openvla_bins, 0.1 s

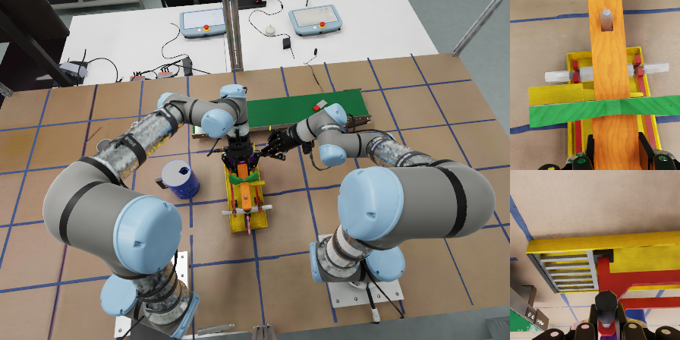R 39 -69 1014, -71 35 61, 9 90 -42, 18. L -44 16 953, 7 82 57, -99 10 -2, 39. Camera 1019, -2 -42 -91

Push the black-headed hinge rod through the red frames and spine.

129 128 128 128 128 128 1 129 128 128 128 129 130 0
